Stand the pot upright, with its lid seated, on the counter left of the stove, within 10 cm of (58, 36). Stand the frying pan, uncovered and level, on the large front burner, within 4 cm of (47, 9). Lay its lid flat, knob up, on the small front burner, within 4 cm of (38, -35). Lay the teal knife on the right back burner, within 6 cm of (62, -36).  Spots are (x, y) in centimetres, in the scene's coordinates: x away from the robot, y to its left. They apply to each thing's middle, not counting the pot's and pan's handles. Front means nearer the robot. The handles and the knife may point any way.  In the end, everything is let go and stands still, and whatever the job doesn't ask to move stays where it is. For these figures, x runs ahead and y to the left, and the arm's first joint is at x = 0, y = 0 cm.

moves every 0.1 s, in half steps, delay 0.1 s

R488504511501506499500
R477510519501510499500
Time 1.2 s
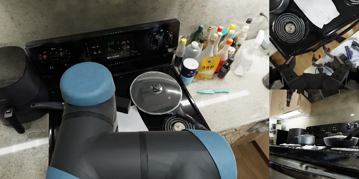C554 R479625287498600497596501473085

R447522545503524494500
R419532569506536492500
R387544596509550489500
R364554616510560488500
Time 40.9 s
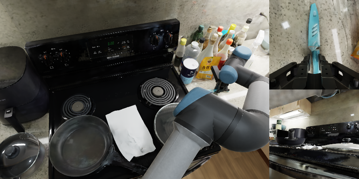C554 R623709402500600500496500600017

R500476497500500500482
R500446497
R502416496
R504394496
R506380494
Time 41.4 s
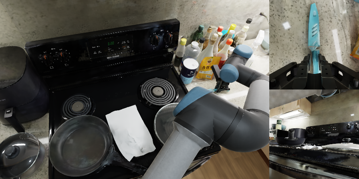C554 R623705401499600500496500600017

R507390496
R509404497
R508428500
R508448500
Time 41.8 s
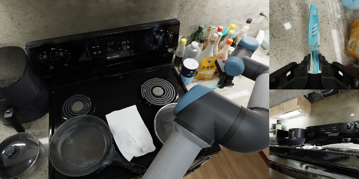C554 R623694400499600499496501600017

R507464502
R507472502
R508476503
R508478503
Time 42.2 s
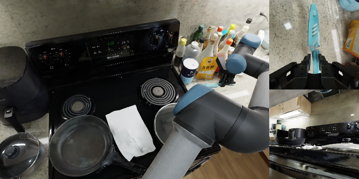C554 R623691400499600499496501600017

R508482503
R507486502
R504492502
hold
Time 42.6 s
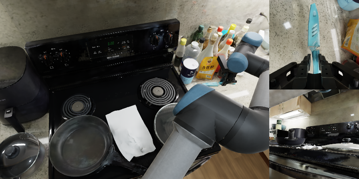C554 R624689401500600500496500600017

hold
R499504499
R499504499
R499504499
R499504499
R499504499
R499504499
R499504499
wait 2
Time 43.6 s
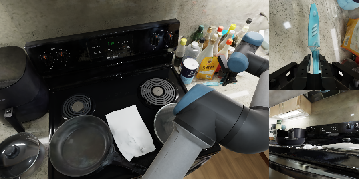C554 R624689401500600500496500600017

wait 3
R487498498
R475498494
R441494487
R411490480
R373486472
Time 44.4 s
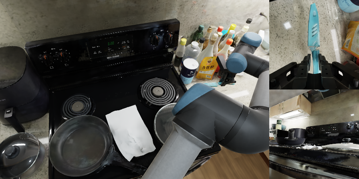C554 R621689400500600500496500600017

R344484464
R321484461
R309484459
R300484464
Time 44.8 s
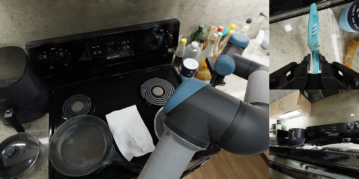C554 R601687395500600500496500600017

R297486470
R295488480
R295490488
R294494495
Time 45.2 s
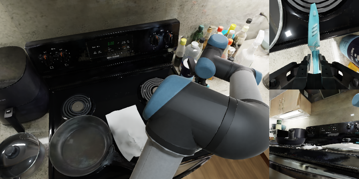C554 R577686392500600500496500600017

R292494499
R296496504
R302496504
R324496504
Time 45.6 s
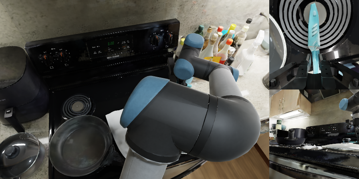C554 R556685392500600500495500600017

R344498505
R380508504
R409518504
R441530501
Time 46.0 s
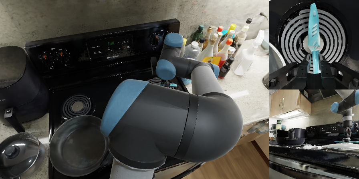C554 R537685393500600500495500600017

R465540501
R480544500
R489544500
R494536500
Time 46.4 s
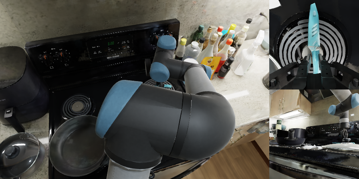C554 R531689393500600501495499600017

R496526498
R497518500497500500527
R497512500497500500527
R497510500497500500527
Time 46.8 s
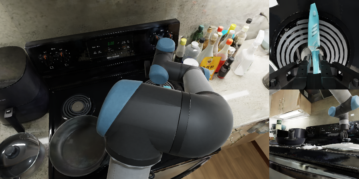C554 R531691393500600501495499600017

R497508500499500501527
R497504500500500500520
R500502500500500500506
hold
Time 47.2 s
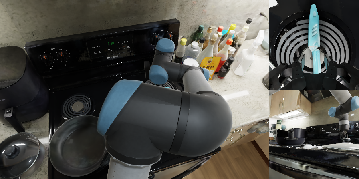C554 R531692393500600500495500600044

hold
R500482500
R500464500
R503418494
R506376489
R518336466500500500522
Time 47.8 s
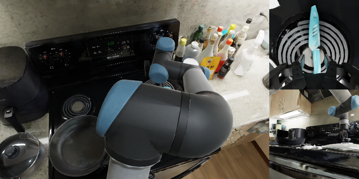C554 R531688392500600499495501600045

R528310445501500499522
R534312431501500499535
R537320423501500499535
R533356430500500500527
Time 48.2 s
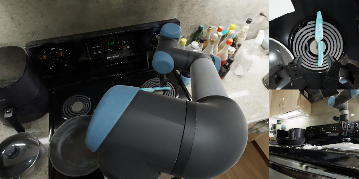C554 R533669388500600500496500600062

R527388441500500500518
R519426459500500500507
R512454475500500500505
R507474485
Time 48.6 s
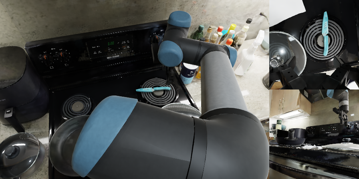C554 R536655381500600500496500600084

R504484490
R504490493
R503492494
R502494496
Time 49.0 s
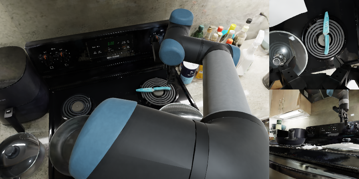C554 R537653380500600500496500600085

R502496496
hold
hold
hold
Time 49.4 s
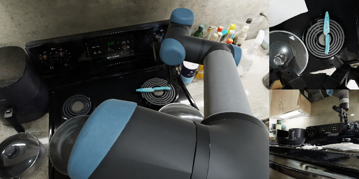C554 R537652379500600500496500600085

hold
hold
hold
hold
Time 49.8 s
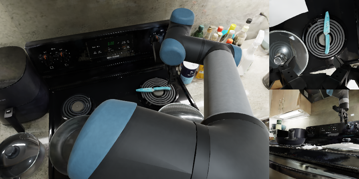C554 R537652379500600500496500600085

hold
hold
hold
hold
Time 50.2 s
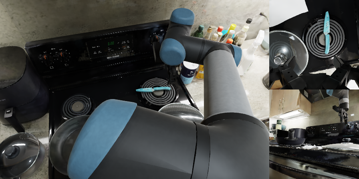C554 R537652379500600500496500600085

hold
hold
hold
hold
